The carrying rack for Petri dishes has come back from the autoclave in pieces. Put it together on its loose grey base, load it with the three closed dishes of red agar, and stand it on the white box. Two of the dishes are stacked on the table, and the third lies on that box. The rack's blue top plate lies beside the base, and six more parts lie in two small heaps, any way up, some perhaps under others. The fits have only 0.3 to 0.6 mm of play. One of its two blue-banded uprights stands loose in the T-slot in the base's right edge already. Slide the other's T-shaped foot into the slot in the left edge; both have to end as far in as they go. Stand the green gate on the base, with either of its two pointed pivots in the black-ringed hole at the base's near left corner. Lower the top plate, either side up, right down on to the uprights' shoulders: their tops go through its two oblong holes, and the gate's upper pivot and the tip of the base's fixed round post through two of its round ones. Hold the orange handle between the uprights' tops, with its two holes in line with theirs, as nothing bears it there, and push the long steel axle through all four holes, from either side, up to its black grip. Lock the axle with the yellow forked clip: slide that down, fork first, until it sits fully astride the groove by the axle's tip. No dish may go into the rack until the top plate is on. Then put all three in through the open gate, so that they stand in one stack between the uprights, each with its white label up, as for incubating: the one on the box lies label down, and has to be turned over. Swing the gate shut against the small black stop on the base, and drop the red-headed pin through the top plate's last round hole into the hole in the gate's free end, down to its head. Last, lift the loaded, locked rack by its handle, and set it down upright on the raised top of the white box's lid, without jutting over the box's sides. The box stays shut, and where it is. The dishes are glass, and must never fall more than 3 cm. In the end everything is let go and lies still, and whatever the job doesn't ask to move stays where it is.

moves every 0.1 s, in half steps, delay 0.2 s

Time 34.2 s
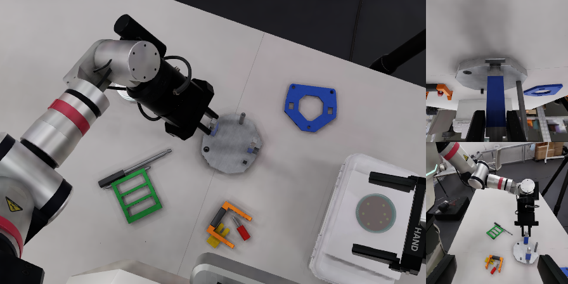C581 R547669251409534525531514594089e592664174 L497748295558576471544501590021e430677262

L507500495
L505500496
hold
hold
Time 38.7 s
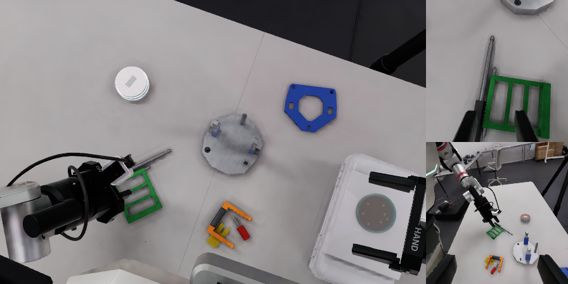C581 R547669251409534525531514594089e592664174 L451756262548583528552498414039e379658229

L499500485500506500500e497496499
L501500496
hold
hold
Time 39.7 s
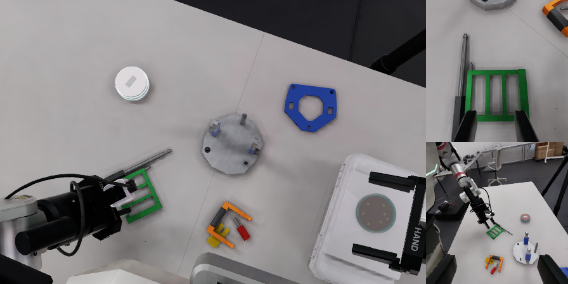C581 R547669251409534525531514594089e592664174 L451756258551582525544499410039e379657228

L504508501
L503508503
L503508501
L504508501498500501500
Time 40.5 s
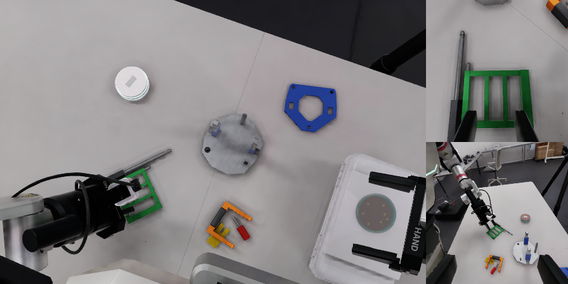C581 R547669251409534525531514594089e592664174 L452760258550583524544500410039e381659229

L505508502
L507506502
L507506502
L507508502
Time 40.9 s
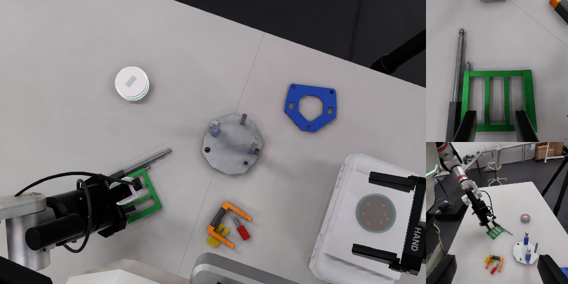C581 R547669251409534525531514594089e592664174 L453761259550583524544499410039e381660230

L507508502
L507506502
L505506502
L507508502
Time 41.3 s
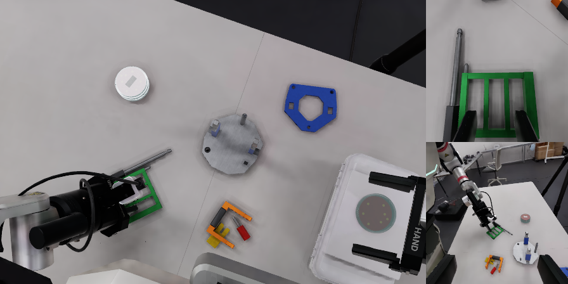C581 R547669251409534525531514594089e592664174 L454762259550583524544500410039e383662230

L507508502
L507506502
L504506501
L504504501
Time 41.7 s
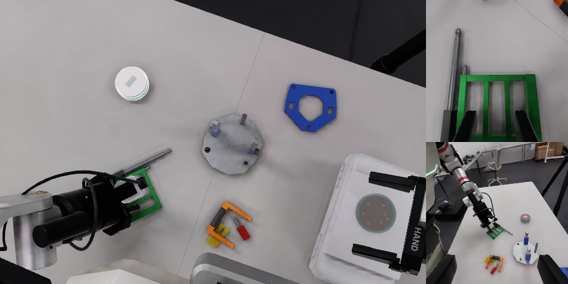C581 R547669251409534525531514594089e592664174 L454764259550583524544500410039e383663230

hold
hold
hold
hold
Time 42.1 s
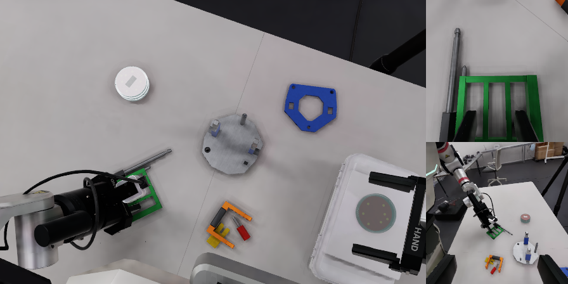C581 R547669251409534525531514594089e592664174 L455764260550583524544499410039e384663230

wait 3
L500500500500500500461
L500500500500500500461
L500500500500500500470
L500500500500500500470
L500500500500500500470
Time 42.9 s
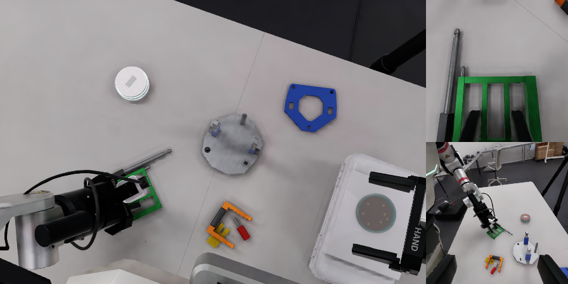C581 R547669251409534525531514594089e592664174 L455764260550583524544499410031e383663231

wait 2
L500490500
L500480500
L507452508504506505490
L515430518508512510490
L528430526514520514490
L532442529517524517490
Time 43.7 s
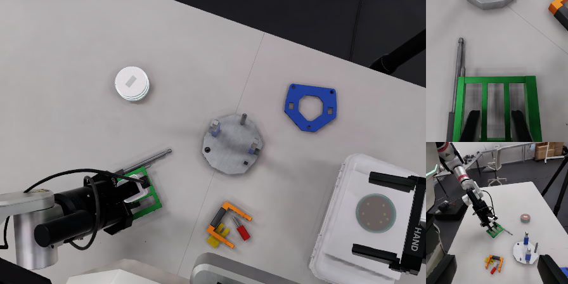C581 R547669251409534525531514594089e592664174 L457755261548584524541503409031e382660234

L535448532516524516490
L533452533516522516490
L535454534517522517490
L537454532517522517490
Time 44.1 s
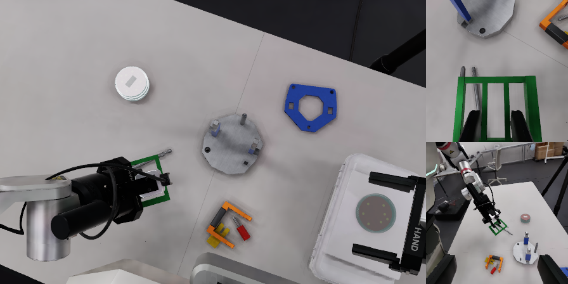C581 R547669251409534525531514594089e592664174 L463745267542587527523519405031e383658244

L537452533516524516490
L539452531516524516490
L539452533518522515490
L540452530516522516490
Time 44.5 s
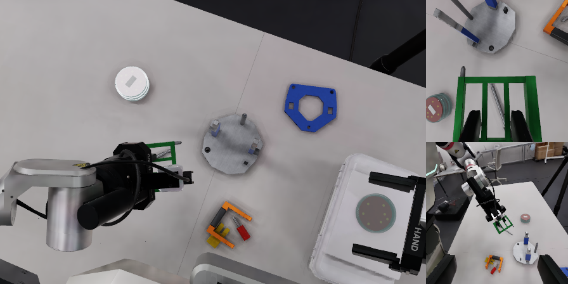C581 R547669251409534525531514594089e592664174 L470735274534589531503532405031e388659254

L524472519509514507490
L511490507
hold
hold
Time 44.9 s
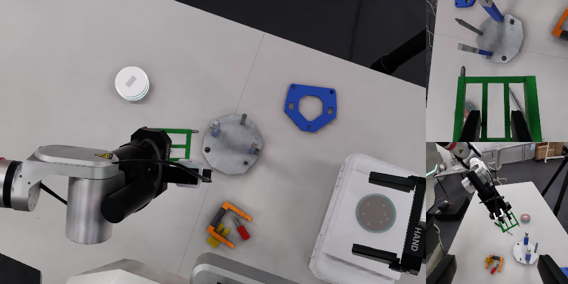C581 R547669251409534525531514594089e592664174 L476730278533588534491538408031e393660260

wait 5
L497504499501502504490e504504501
L497516499508512510490e511510502
L503530501516526520490e524518508
L503542501523538528490e536524513
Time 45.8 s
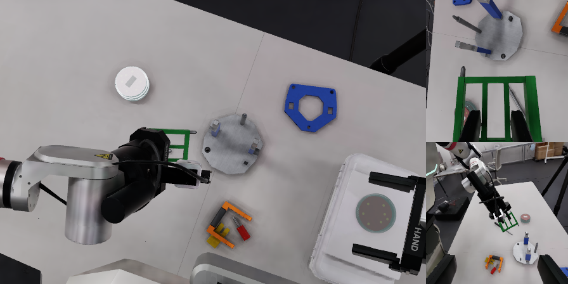C581 R547669251409534525531514594089e592664174 L474731278530589535486540410031e395661260

L505548502527550535490e544526516
L505550502534560543490e551526518
L509546507540566547490e559526522
L514538510543572550490e563524522
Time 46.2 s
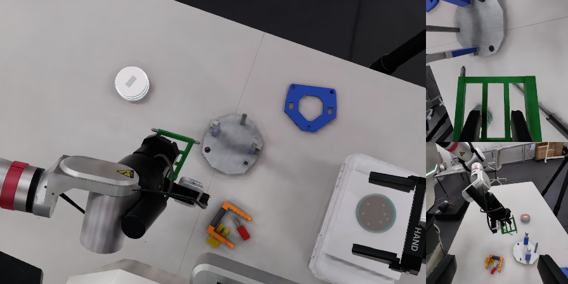C581 R547669251409534525531514594089e592664174 L474741279520587545444548432031e402665263

L521524518548574551490e564518520
L529512522551572548490e562514520
L533502522550568544490e560510519
L535494521548562540490e554506515
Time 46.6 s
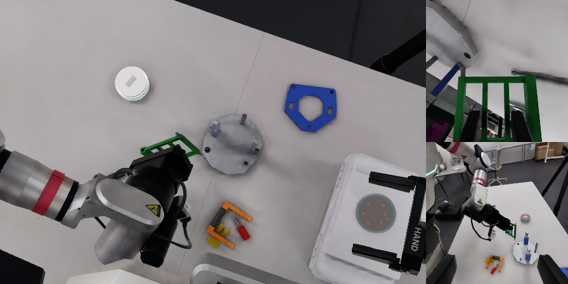C581 R547669251409534525531514594089e592664174 L477747283518575564406532490031e414669267

L534488518544550533490e546504511
L530488513534538524490e535502509
L522492507519522512490e521500505
L510496503508508504490e510500503
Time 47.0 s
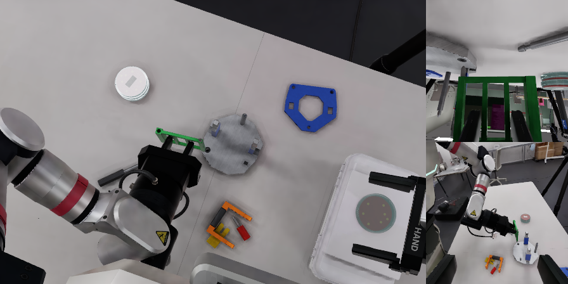C581 R547669251409534525531514594089e592664174 L483745287528559576405503532031e423671269

L506496500
L504498501
L504498501
L504498499
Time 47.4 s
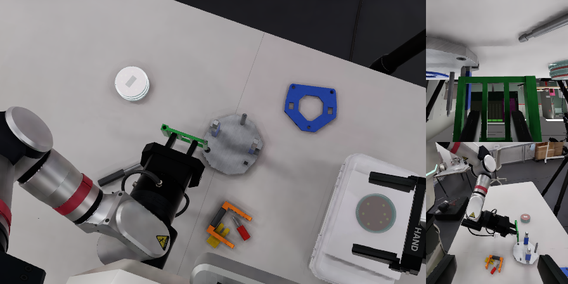C581 R547669251409534525531514594089e592664174 L484745287529557577407500536031e425671270

L504498499
L504498499
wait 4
L502504499
L502506499
L502508499
L501510497
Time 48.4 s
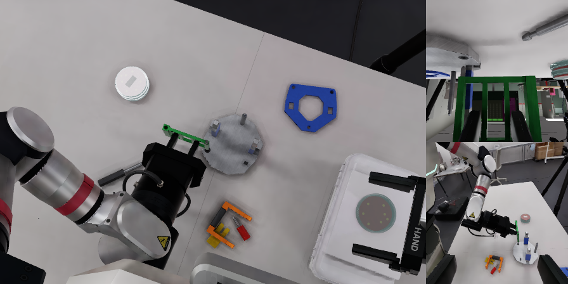C581 R547669251409534525531514594089e592664174 L484745287530556577407500536031e426671270

L499510498
L497510499
L497508499
L499506498
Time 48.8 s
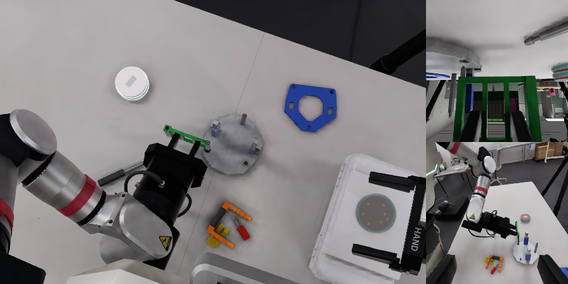C581 R547669251409534525531514594089e592664174 L484747287530556577407500536031e426672269

L499506498
L499508498
L497508499
L497508499e492506490
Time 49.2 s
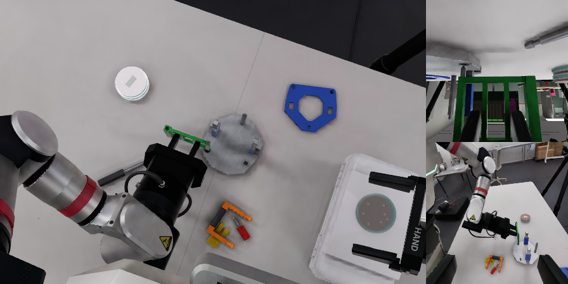C581 R547669251409534525531514594089e592664174 L485748287530556577407500536031e426672268

L499508498e492508490
L498510501
L498508501
L500508500
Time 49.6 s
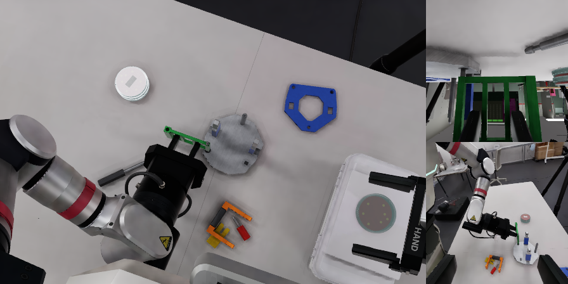C581 R547669251409534525531514594089e592664174 L484749287530556577407500536031e426673267

L500508500
L499508498
L499508498
L500508500
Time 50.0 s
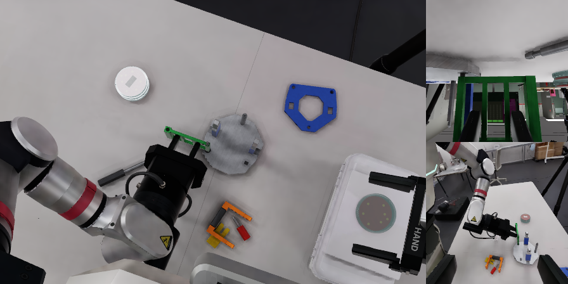C581 R547669251409534525531514594089e592664174 L484750287530556577407500536031e426673267

L500506500
L499504498
hold
hold
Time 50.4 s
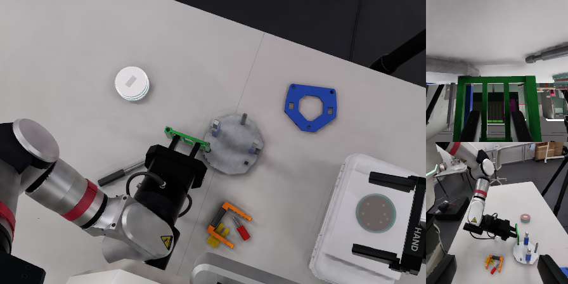C581 R547669251409534525531514594089e592664174 L484751287530556577407500536031e427674266

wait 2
R499504504e499502503
R500518519494506500500e498506511
R500538540489510500500e495512523
R495560559484514497500e494516536
R491578569479516495500e491520546
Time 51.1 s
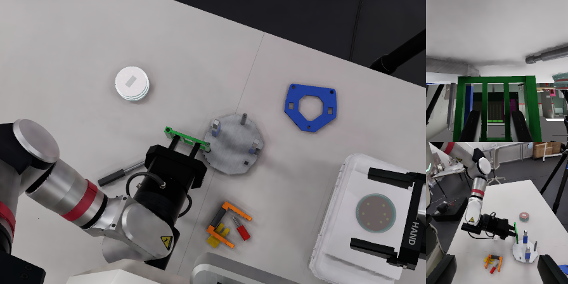C581 R547673255410535527535518592089e592665177 L484751287530556577407500536031e427674266

R484596576476518492500e487522553
R477612580474518488500e484520563
R472626578472516482500e482518570
R468636573472512474500e479516578
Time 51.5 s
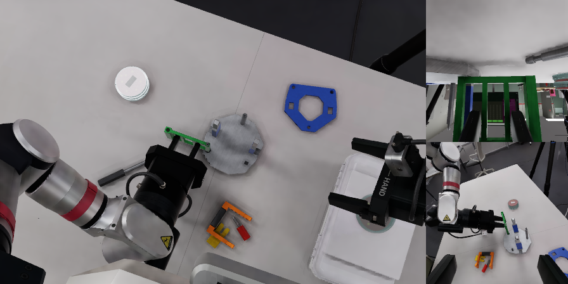C581 R545694271417546532549531582089e589669188 L484751287530556577407500536031e427674266

R470640564475510466500e475512579
R473640556482506462500e473506580
R483634548487502456500e471500578
R495622544491498450500e469496579
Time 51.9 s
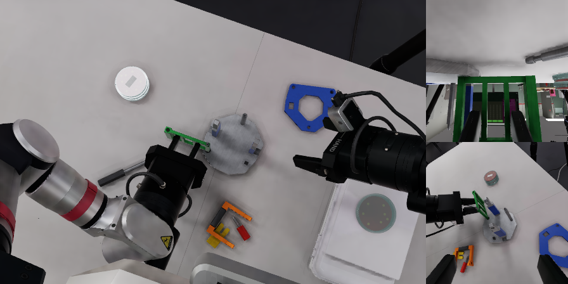C581 R539724284434570528563531571089e584671203 L484751287530556577407500536031e427674266

R507604544499494449500e467492573
R520584546505492449500e468488566
R529566547508490451500e471486561
R534546547511488454500e473484554
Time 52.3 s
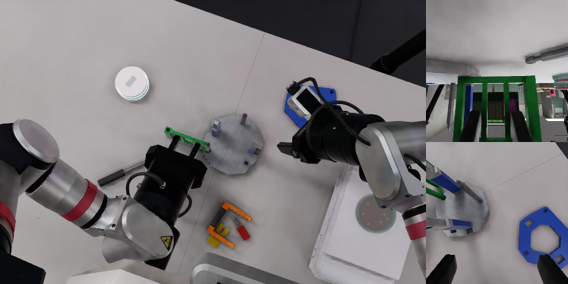C581 R542747293464590525569508572089e578670218 L484751287530556577407500536031e427674266

R534528547513488459500e476484545
R530514542512488468500e480486535
R523506534511490477500e485490524
R514502521505494485500e492494513
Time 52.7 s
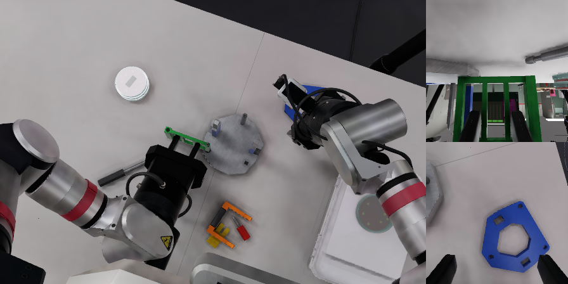C581 R549755303489594531561482577089e573668227 L484751287530556577407500536031e427674266

R505500507e496496506
hold
hold
hold
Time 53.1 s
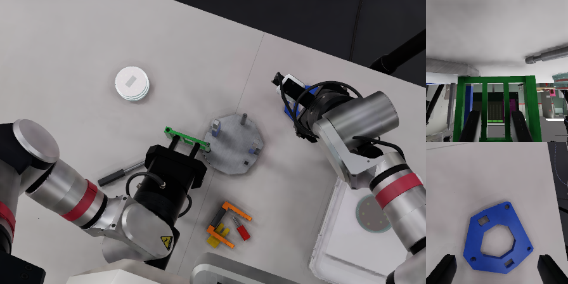C581 R550755305494594533558476578089e571667230 L484751287530556577407500536031e427674266

hold
R501498502500502500460
R501500502500502500460
R500500500502500499460
R498500501502500499460
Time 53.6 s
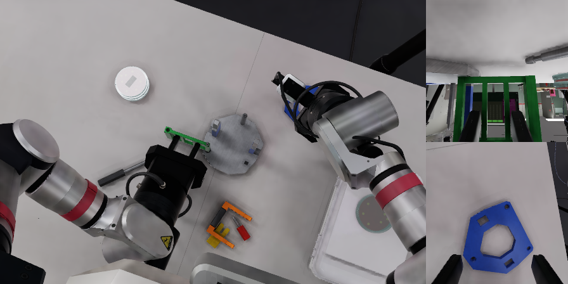C581 R551755305495594533559476577056e571667230 L484751287530556577407500536031e427674266

R499502498500500500463
R501502497498500501479
R499500498501500502495
hold
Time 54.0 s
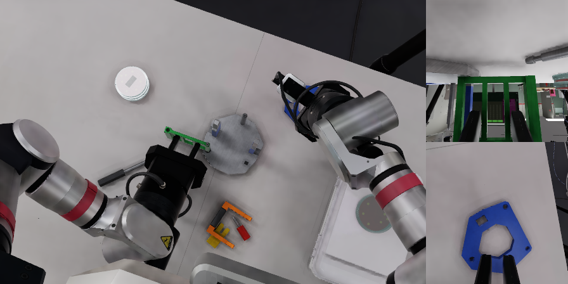C581 R551755305494594533558476578004e571667230 L484751287530556577407500536031e427674266

hold
hold
hold
hold
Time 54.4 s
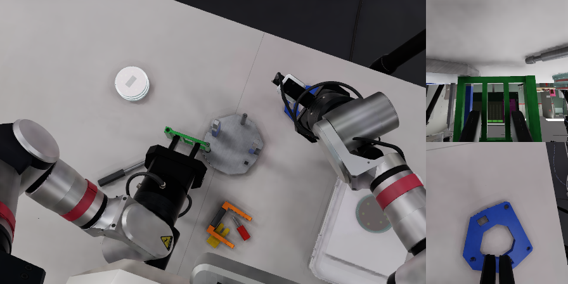C581 R551755306494594534558475577003e572667230 L484751287530556577407500536031e427674266

R500504500
R500506500
R497506499
R497506499
R498508501
R499508498
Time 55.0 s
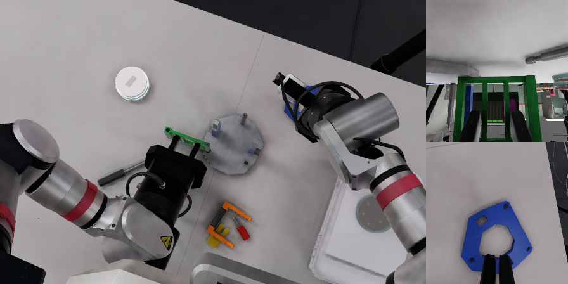C581 R551755306494594534559475577003e571667230 L484751287530556577407500536031e427674266

R497506499
R498506501
R497508499
R498506501
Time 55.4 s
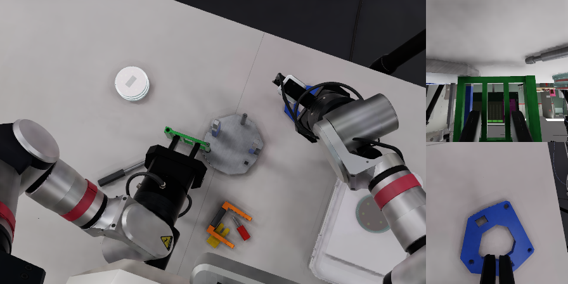C581 R551757306494594534559476577003e570667230 L484751287530556577407500536031e427674266

R498506501
R498506501
R498506501
R498506501
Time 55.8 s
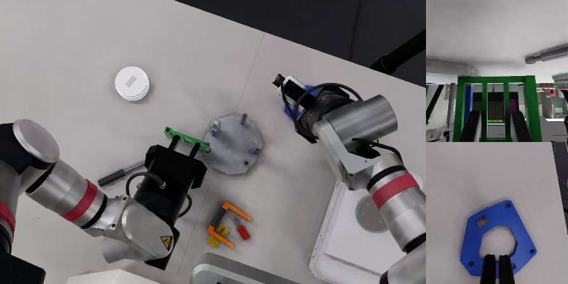C581 R551758306494594534559476577003e569668230 L484751287530556577407500536031e427674266

R498506501
R498506501
R498504501
R498504501
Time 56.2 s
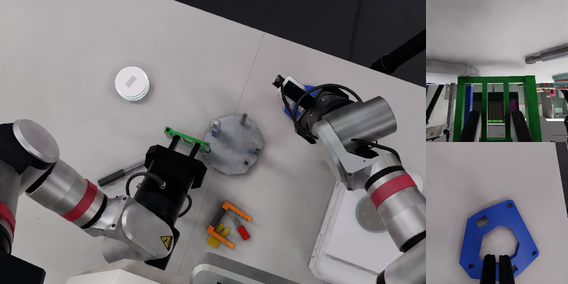C581 R551760306494594534559476577003e568668230 L484751287530556577407500536031e427674266

R499506503
R499506503
R497504503
R497504503
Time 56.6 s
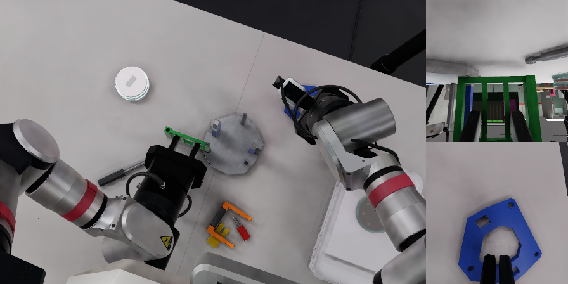C581 R551761305494594534559476577003e567668231 L484751287530556577407500536031e427674266

R499504503
R499504503
R497504503
R497502503
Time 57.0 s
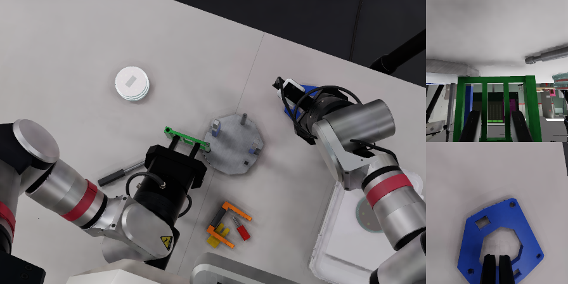C581 R552762305494594534559476577003e566669231 L484751287530556577407500536031e427674266

R499502503
R499504503
R497504503
R497504503
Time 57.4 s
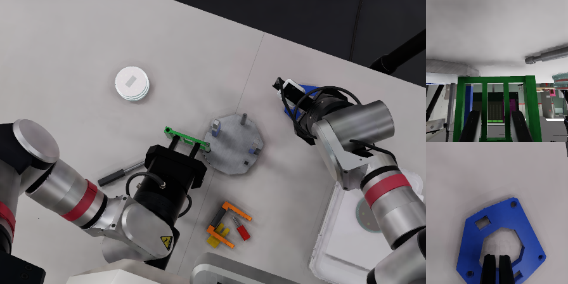C581 R552763305494594534559476577003e565669231 L484751287530556577407500536031e427674266

R498504505
R499504504
R499502503
R499502503
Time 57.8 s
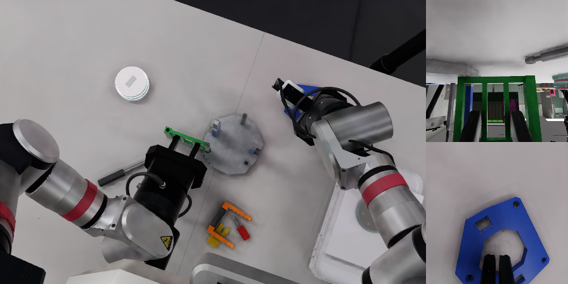C581 R552765306494594534559476577003e564669232 L484751287530556577407500536031e427674266

R497500503
R497498503
R497498503
R497498503
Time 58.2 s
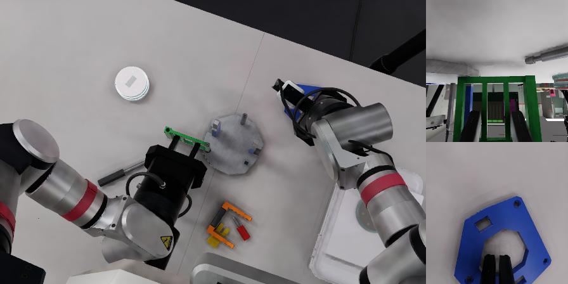C581 R552765305494594534559476577003e563669232 L484751287530556577407500536031e427674266

R497498503
hold
hold
hold
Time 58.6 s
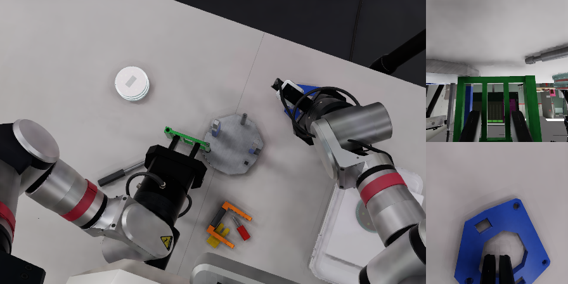C581 R551765306494594534558476577003e564669232 L484751287530556577407500536031e427674266

hold
R498500488
R496500476
R500506470
R499504473
R498504469
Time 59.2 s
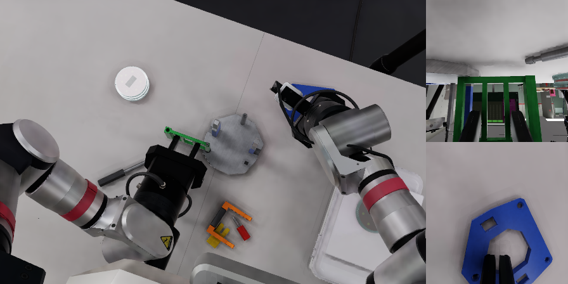C581 R550764303494594535559475577003e567670229 L484751287530556577407500536031e427674266

R498506471
R498506471
R497504467
R499504468
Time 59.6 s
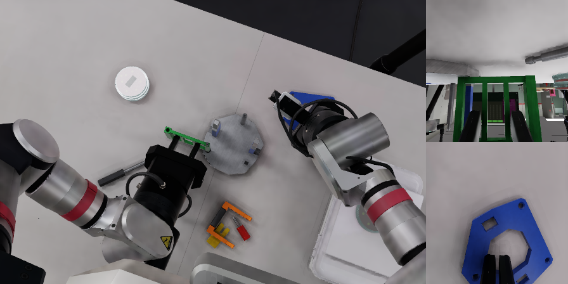C581 R549764299494594535559475577003e570671225 L484751287530556577407500536031e427674266

R500504470
R498504469
R498506471
R498504471
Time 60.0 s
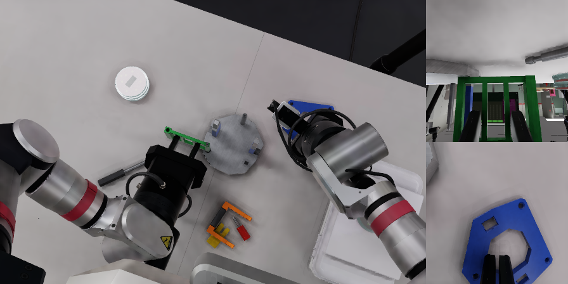C581 R549764293494594535559475577003e573672221 L484751287530556577407500536031e427674266

R498504469
R498504471
R500504481
R502464489
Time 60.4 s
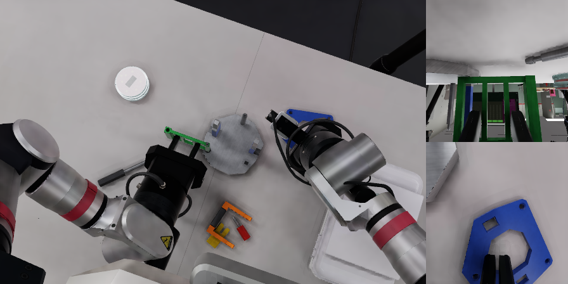C581 R548764289494594535558475577003e576672218 L484751287530556577407500536031e427674266

R502424493
R503446501
R501486502
R501502496
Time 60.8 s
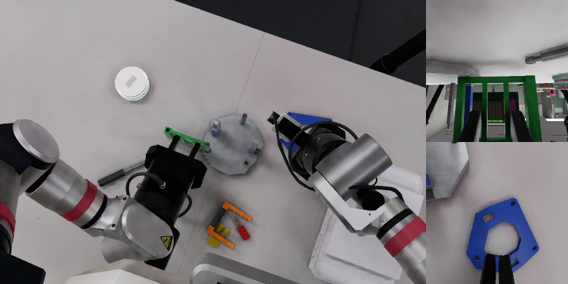C581 R548755288494594534558475577003e580670216 L484751287530556577407500536031e427674266

hold
hold
R501502497
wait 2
R499506498494504500500e493500511
R496514499483512500500e478498533
R482514504470522500500e460494561
R474508505464528500500e446486574
